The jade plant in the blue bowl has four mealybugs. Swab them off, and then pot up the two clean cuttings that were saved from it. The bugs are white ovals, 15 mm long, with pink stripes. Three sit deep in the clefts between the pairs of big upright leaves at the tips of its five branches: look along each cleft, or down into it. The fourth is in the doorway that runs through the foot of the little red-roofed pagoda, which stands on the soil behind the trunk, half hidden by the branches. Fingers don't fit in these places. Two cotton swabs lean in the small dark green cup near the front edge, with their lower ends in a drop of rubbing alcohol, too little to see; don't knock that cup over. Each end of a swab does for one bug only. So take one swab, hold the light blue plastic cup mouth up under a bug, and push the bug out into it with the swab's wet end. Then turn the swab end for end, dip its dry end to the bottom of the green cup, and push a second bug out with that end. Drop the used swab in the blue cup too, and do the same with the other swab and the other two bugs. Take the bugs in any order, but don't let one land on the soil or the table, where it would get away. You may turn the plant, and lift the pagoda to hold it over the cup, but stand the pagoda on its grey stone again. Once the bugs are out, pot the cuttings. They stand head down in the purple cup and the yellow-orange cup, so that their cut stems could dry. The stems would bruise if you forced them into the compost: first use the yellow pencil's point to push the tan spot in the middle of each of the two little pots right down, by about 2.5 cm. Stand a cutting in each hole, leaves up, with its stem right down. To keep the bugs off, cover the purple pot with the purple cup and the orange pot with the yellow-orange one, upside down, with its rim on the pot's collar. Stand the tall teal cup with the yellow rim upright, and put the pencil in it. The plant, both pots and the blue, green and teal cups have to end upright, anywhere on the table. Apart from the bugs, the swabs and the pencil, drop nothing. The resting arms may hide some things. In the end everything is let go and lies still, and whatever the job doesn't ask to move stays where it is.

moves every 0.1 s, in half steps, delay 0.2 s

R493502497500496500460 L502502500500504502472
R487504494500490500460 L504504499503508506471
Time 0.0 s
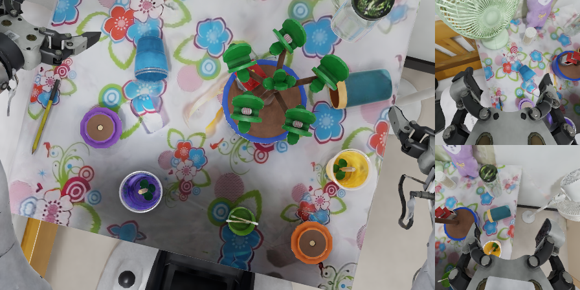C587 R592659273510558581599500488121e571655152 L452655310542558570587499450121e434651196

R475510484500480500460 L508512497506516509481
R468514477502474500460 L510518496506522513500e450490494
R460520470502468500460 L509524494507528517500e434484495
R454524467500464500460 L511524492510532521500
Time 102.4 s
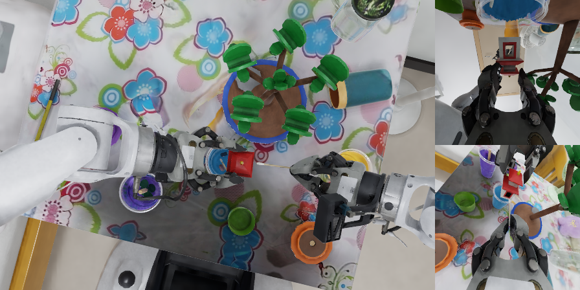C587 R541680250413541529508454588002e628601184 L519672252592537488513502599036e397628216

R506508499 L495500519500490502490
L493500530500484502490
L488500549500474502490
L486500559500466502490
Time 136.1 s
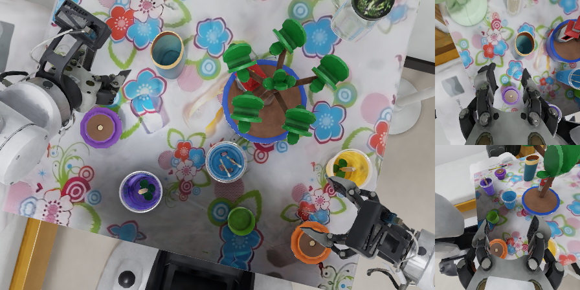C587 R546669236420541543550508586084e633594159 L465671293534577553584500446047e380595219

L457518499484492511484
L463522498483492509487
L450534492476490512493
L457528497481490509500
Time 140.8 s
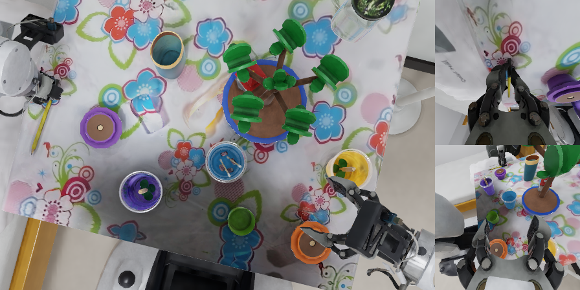C587 R546669236420541543550508586084e633594159 L426712289499600501595501470004e391612227

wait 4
R508498511499502496500 L500492502
R516494522501504494500 L500484500
R524486536503508493500 L504464501502500500497
R532484545505510491500 L509448503504502497497
R527488538505508491500 L524438508511506494497
R519492527503506493500 L534436508517508493497
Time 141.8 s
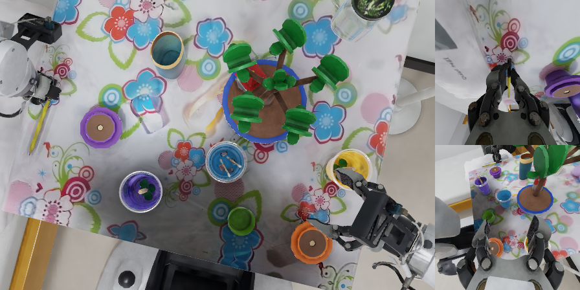C587 R550667242424544547555505584084e634593159 L427706288500600502595500469004e389609226

R511496514 L529458503513506494497
R505496507 L535464502515506491497
R505498503 L546458506523508490497
L548458506521510490497
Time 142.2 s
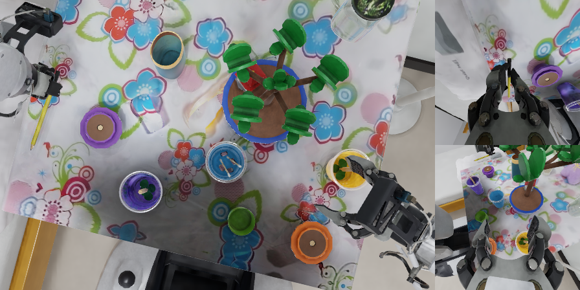C587 R552666245426546549557502582084e634592159 L433696290505599513594500465004e385604224

L547460502521510490497
L550456506524510488497
L547460504520510488497
L545460504519510491497
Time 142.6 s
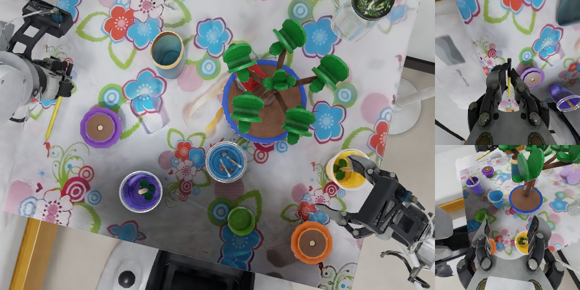C587 R552666245426546550557502582084e634592159 L444687291515595529591499459004e382600221

L552456505523510490497
L546460506523508490497
L549462500520510488497
L554460497522512488497
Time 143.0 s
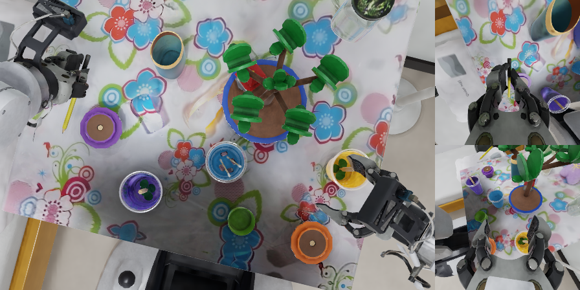C587 R553666245426546550557502582084e634592159 L454678293523588542588499453004e380597219

L548466496519512491497
L547476480514514489497
L556478470514516485497
L553482465510516486497e496506487
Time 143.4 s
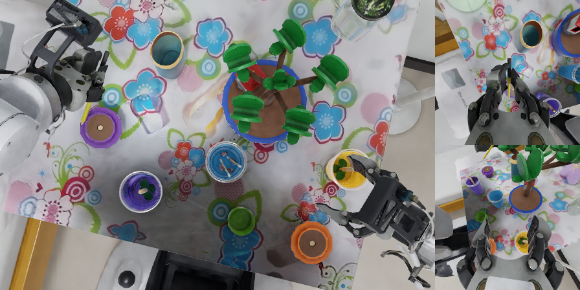C587 R553666245426546550557502582084e634592159 L464671292534579551584499446004e379595217

L550490459508516488497e498508488
L555492454508518486497
L560496445506520485497
L535498466503512491497
